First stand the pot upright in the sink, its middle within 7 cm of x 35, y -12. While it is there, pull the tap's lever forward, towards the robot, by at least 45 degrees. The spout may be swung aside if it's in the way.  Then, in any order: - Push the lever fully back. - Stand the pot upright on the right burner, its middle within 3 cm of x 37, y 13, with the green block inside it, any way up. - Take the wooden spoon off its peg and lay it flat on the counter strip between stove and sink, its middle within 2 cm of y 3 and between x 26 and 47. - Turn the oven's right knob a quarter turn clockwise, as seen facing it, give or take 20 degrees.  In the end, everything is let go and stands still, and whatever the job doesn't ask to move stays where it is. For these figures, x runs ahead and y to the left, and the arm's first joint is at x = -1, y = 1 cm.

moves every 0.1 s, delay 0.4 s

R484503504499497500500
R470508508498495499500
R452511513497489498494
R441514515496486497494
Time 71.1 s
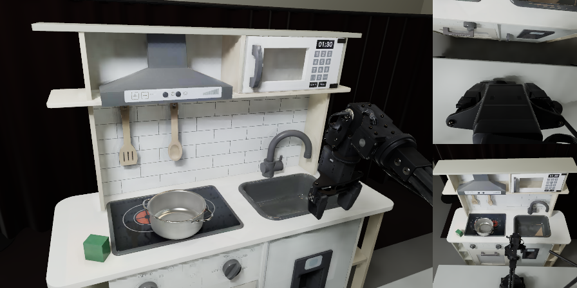C521 R550569358498599512410503457052

R436517515495485495493
R436517515495486495495
R436518516495486495493
R437520516495488495495
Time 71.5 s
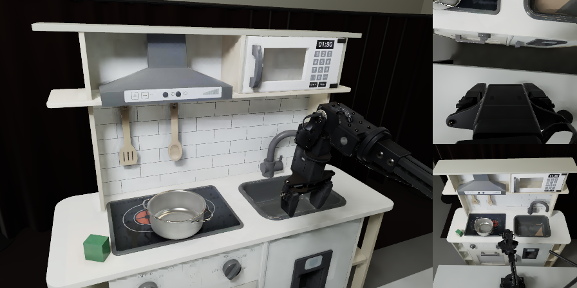C521 R532571362494599510413500452047

R437521517496489495494
R437522516496489495500
R440524515496491496500
R445525515496493496500
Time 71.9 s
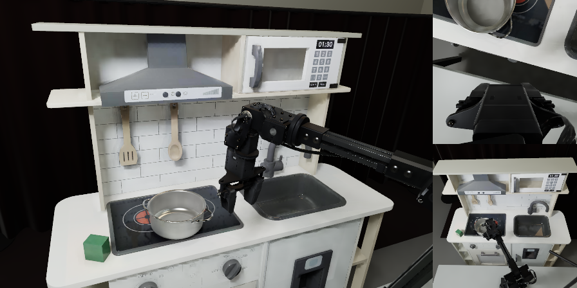C521 R507575368496600506422500437039

R457524512496496496500
R468523509497498496500
R485516506498499496500
R497511503498500497500
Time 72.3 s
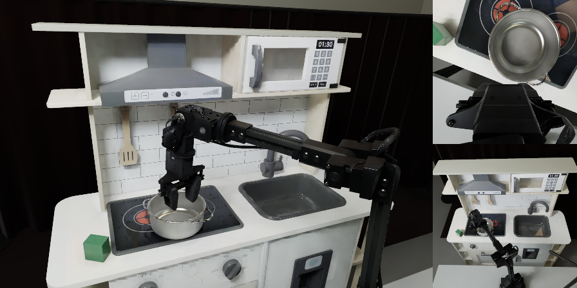C521 R481579375494600504429499429035

R502506503
R502504503
R502504503
R502504503
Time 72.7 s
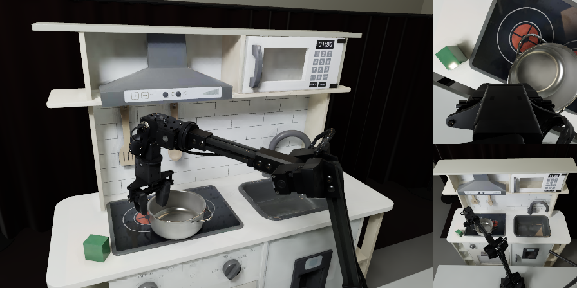C521 R473584376497600502431499427035

R502504502
R502502501
R501502501
hold
hold
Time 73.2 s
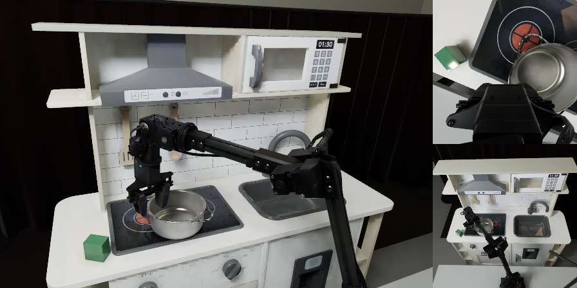C521 R473584376497600501431499427035

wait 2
R501505502
R503510504
R502516503
R502519504
R502517503
R501514502
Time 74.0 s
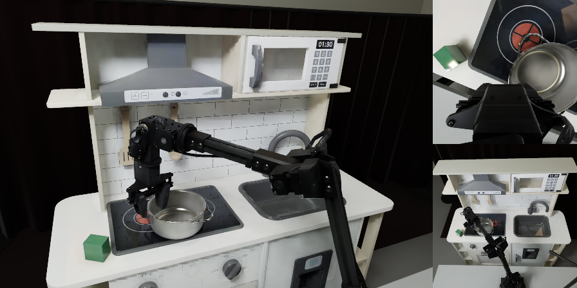C521 R473586376498600501431499427035

R500508502
R500503502
hold
hold
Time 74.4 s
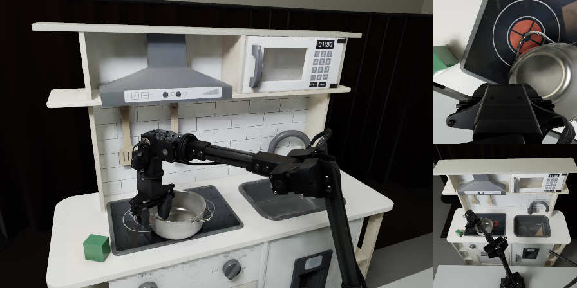C521 R473592377498600501431499428035

R500501501501499500466
R500501501501499500466
R500501501500500500481
R500500500500500500494
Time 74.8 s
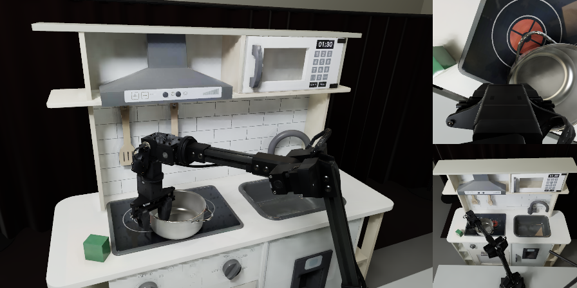C521 R473593377498600501431499427035

R500500500501500500494
R500501500500500499494
R504492502
R508483504
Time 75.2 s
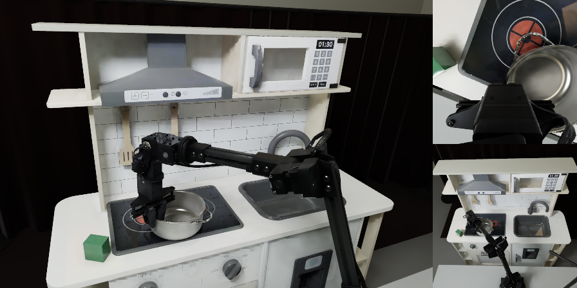C521 R473593377498600501431499427008

R525482514500499500494
R541484524
R555485531502501502494
R563489535502501502494
R565491536502501502494
R565491537502502501494
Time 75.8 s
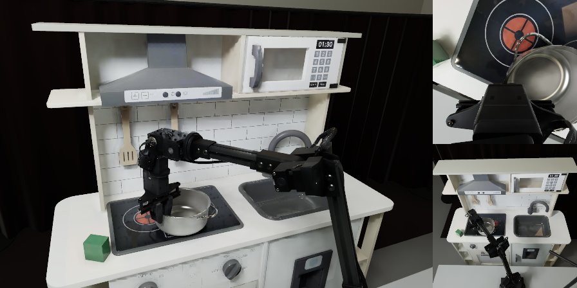C521 R481591382500600500434500425007

R566492537502503501494
R566494536501502501494
R567495536501503501494
R567495535502503501494
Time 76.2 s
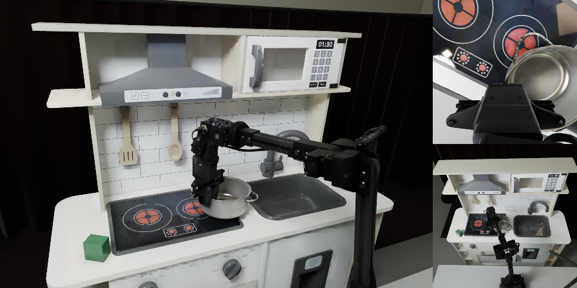C521 R505590395500600499438499422007

R558505530
R548514525501503500494
R532529516
R518539509
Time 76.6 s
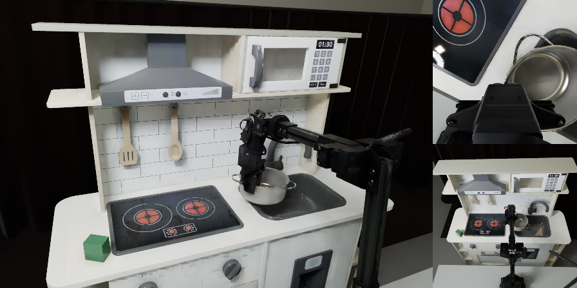C521 R530589409499600500440500420007

R509537502
R504532501
R502520500
R501510500
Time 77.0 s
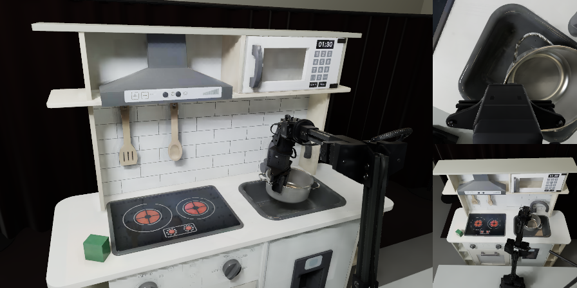C521 R544599417498600503438501422007

R501504501500500499523
R501500501501500499523
R501501500500500500516
hold
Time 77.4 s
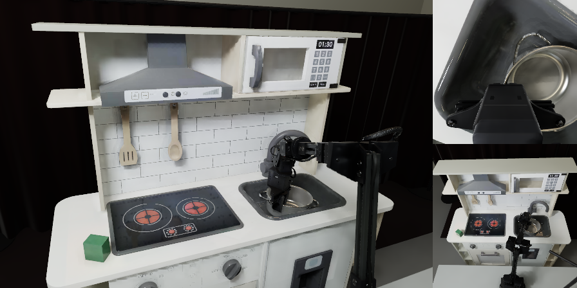C521 R544609417499600502437501422007

hold
hold
hold
hold
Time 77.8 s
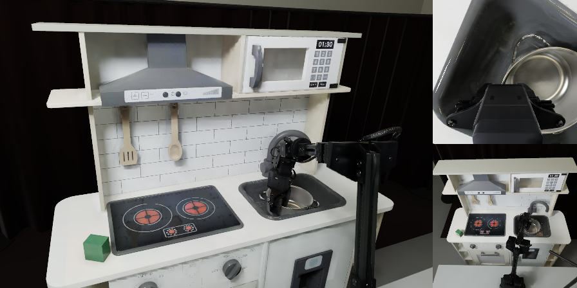C521 R544609417498600502437501422029

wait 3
R500490500
R500480501
R501473504504501502500
R502468510508503504500
R504472519516507511500
R506479527522511517500
R510483531525514520500
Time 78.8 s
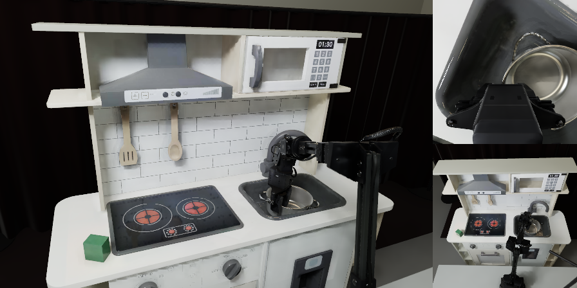C521 R545605418498600502437501422029

R512486533527514521500
R512487533527514521495
R512486532526515521495
R514487532525515521500
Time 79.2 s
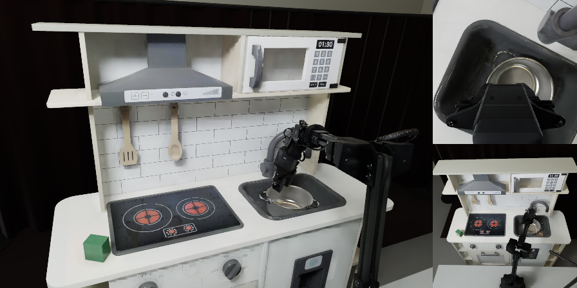C521 R546595429480593532428508431029

R513489532525515521500
R512494526520513518500
R509500520515510515500
R504502511507506509500
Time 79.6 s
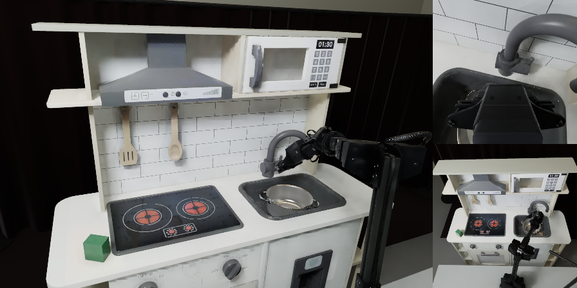C521 R550588443464562570414508449025

R502505503499503504500
R500503500
hold
hold
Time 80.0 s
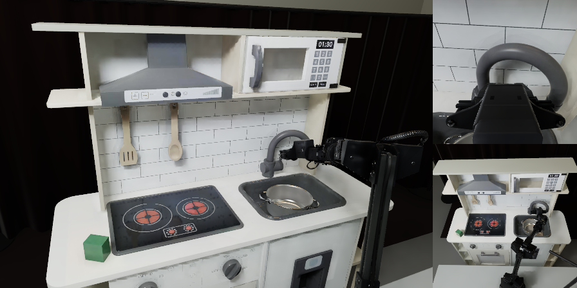C521 R553585452464535587408501462025

R497502502
R494506505
R491506508
R491508510
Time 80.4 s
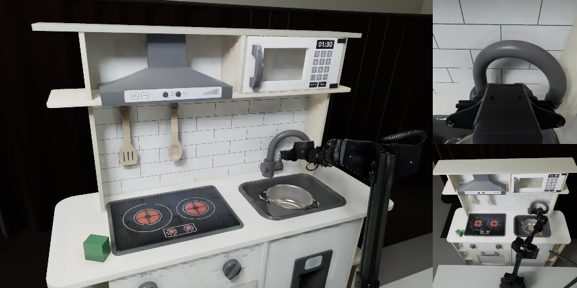C521 R553585452464535587407499462025

R491504511
R491504510
R494501506501499500495
R496500502501500500495
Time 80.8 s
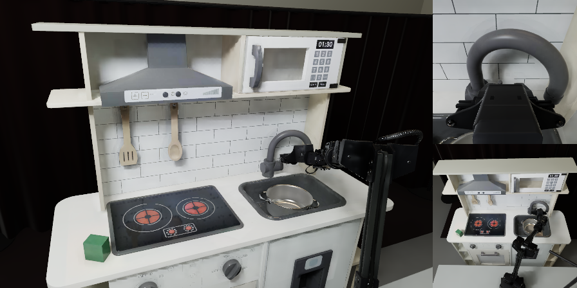C521 R553589454466537587407499464025

R497498501501500501495
R497499501500500501495
R497500501500500501495
R497499501500499500495
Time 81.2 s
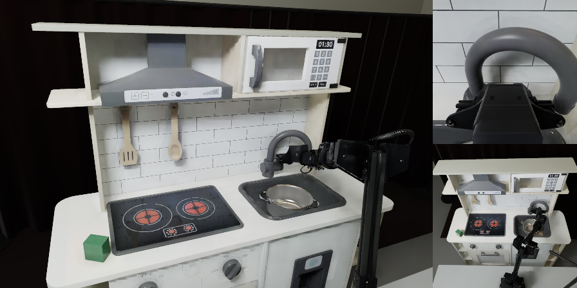C521 R552590456466537587407500464021

R499498501500500501495
R499498501501500501495
R500499500501500500495
R500500500500500500495
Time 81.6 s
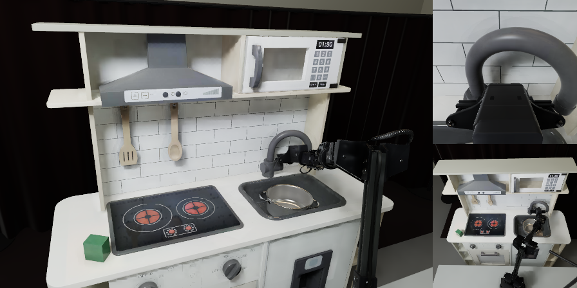C521 R551590456466537587407499464014

R501500500500500500495
R500500500500500500495
R500500500500500500495
R501501500500500500508
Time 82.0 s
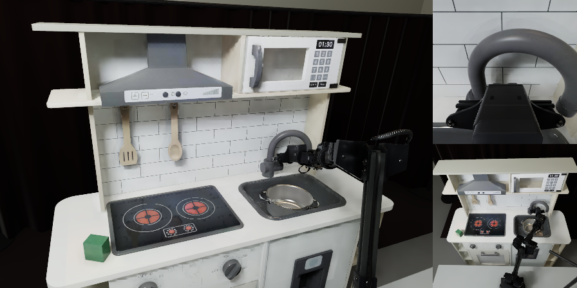C521 R550589456465536586407499463008

hold
hold
hold
hold
R502502495
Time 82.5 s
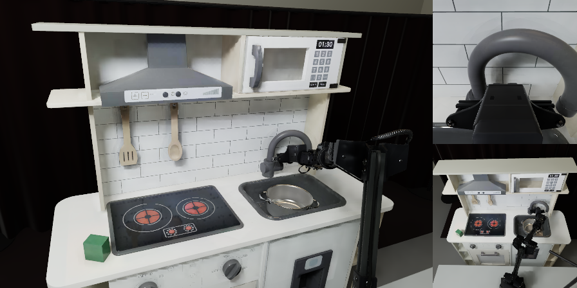C521 R550589456465536586407499463008

R507504490
R507505487
R506510485
R507513486
R505515488
R506517489
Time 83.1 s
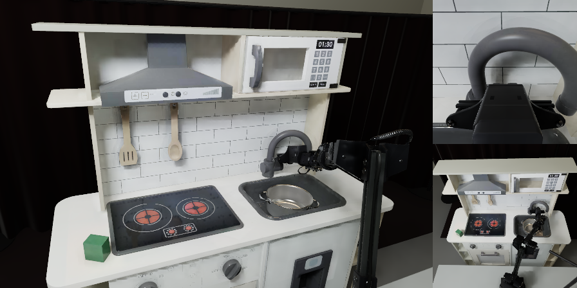C521 R551590455465535587407499464008

R505518490
R504514493
R503509495
R502508495
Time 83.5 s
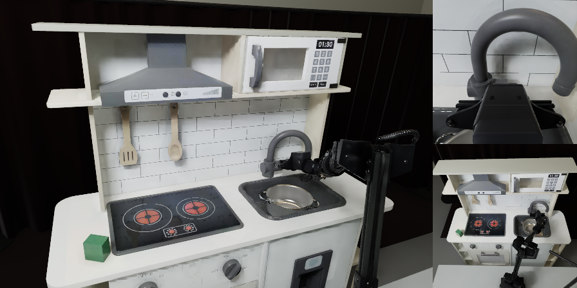C521 R552593451465534587407501463008

R502508496
R503509496497501500500
R502508496
R502505497
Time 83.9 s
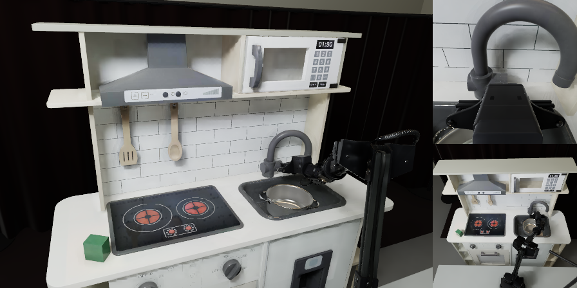C521 R553594451465533588407501463008

R501504498
R500502499
R500502498
R501502499
hold
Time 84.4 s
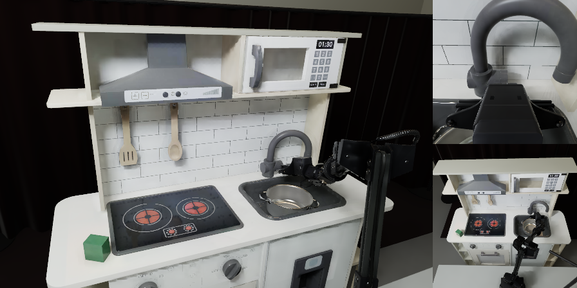C521 R553595450465534587407500463008

hold
hold
R499491502
R498485504
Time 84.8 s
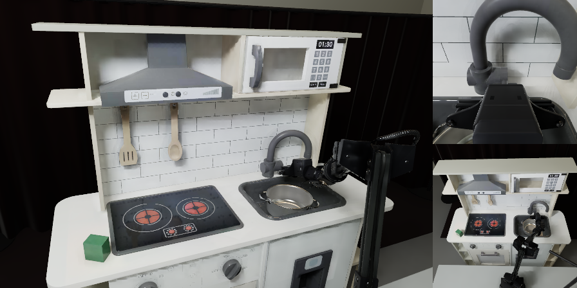C521 R553596450465535587407499463008

R497481507
R497477509
R495477511
R494475514504500500500
R494476517505500500500
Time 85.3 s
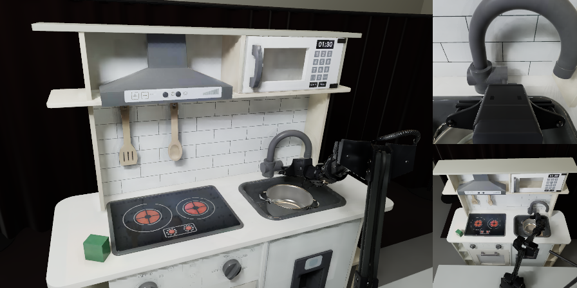C521 R553596449465538585407497463008

R493480519505500500500
R493486517504500500500
R492488517503500499500
R495490512503500499514
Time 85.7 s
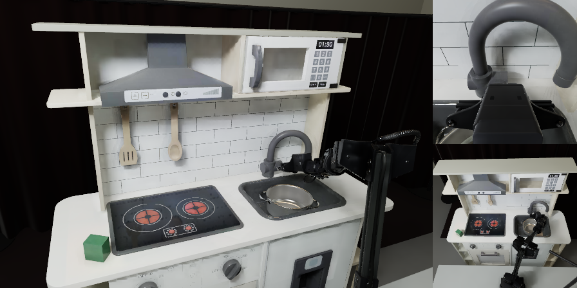C521 R552592452465539585407497463008

R497492508503500499514
R497493504502500500508
R498493503
R497493503
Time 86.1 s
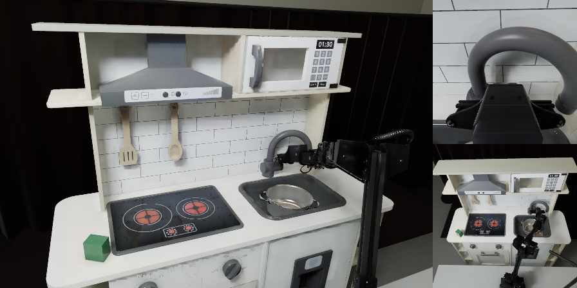C521 R550589457465538586407498463013

R497492503
R498494502
R499496501
R499497501
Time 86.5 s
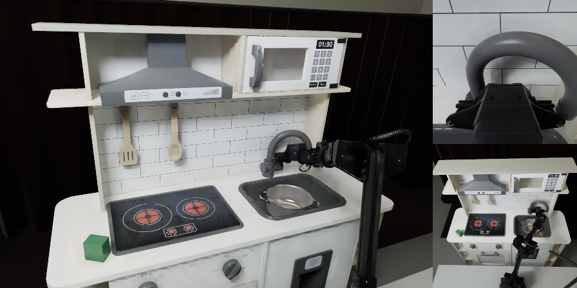C521 R550589457465538586407498463021

hold
hold
hold
hold
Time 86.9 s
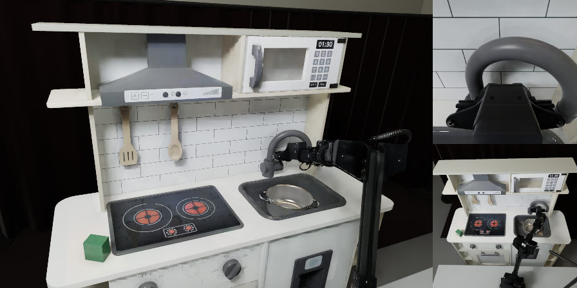C521 R550588458466537586407499463021

R502497494
R505494488
R501492476499498498500
R497491466498496497500
R481491460496493493506
R465493458493490490506
R452493457492487488508
R441495457491485487506
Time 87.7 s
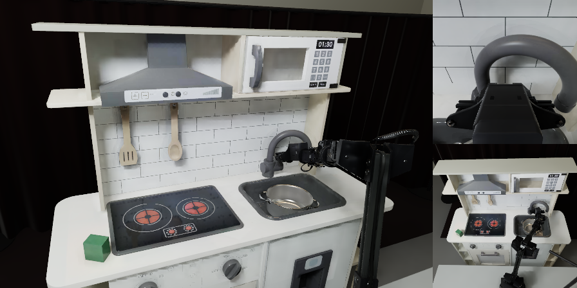C521 R550587450465540585408500462021

R439495456491484486508
R439496455492483486506
R438498454491483487508
R438499453490483487505
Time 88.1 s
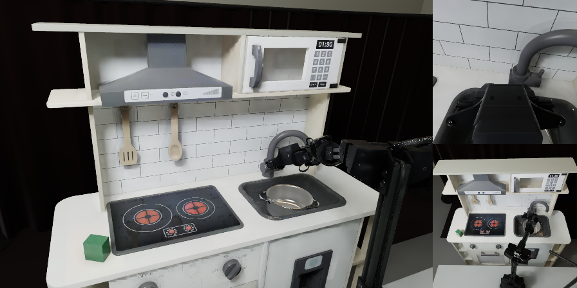C521 R536586433462557573414507449031

R439500453490483486507
R440499454490483486505
R440501453490483486500
R441504453489483486500
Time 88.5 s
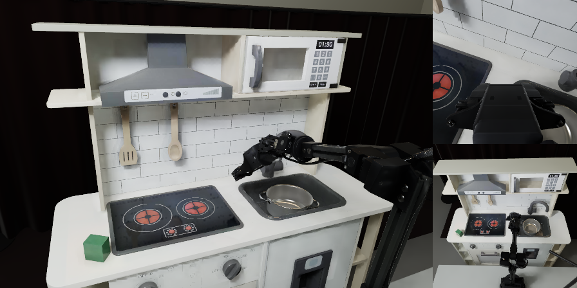C521 R514587416463574556427514433041

R442508453488484486500
R443509453489484485500
R444509453489484485505
R444510453489484485505
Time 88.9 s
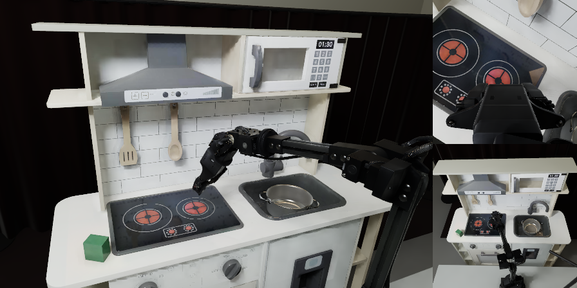C521 R492585398468587537445514418046

R445512453489485484500
R445512453489486484500
R454514459490488487500
R462516465491490489500
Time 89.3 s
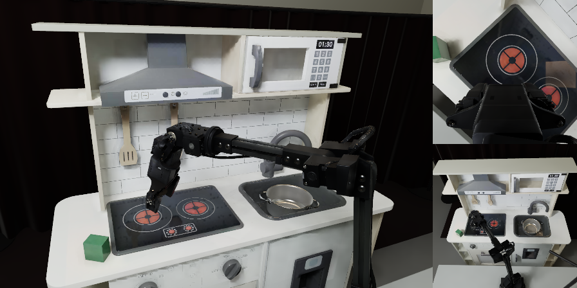C521 R470585382480596517466510407050

R480513481494495492500
R493514493498498496500
R500508497
R501503498
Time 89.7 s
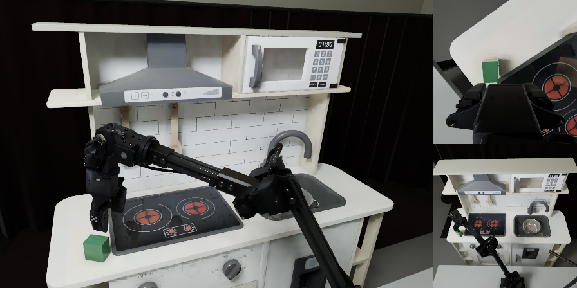C521 R452585366494600504483503402050

hold
hold
hold
hold
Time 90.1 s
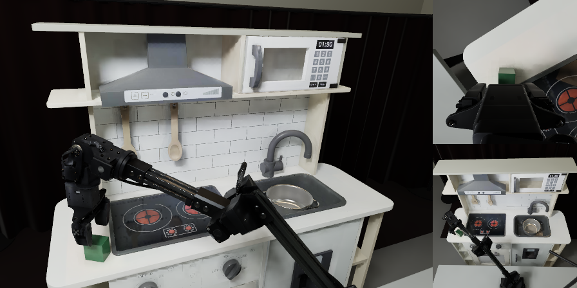C521 R449590364498600502486501401050

hold
hold
R500505501
R499511503
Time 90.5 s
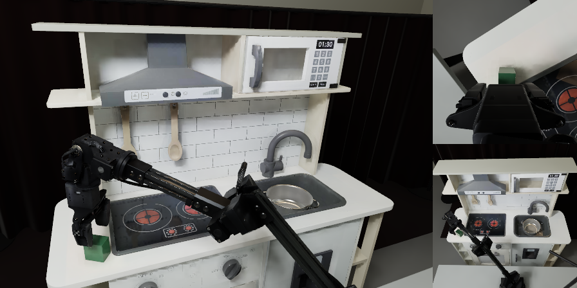C521 R450590364498600502486501401050

R499515502
R500517502
R500514501
R500511501
R500505501
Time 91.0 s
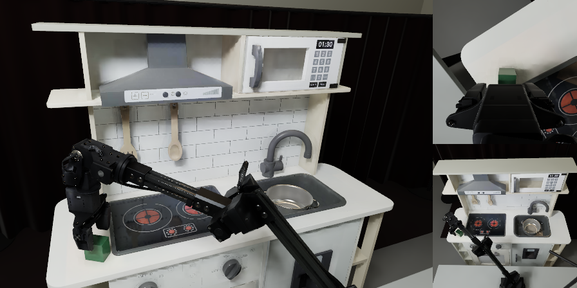C521 R449594364499600501485501401050

hold
hold
hold
hold
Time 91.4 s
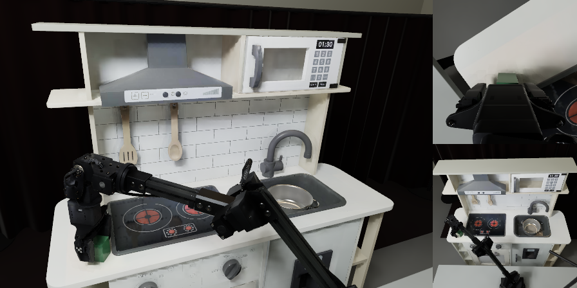C521 R450599364500600501485501401050

hold
hold
hold
R500501500500500500460
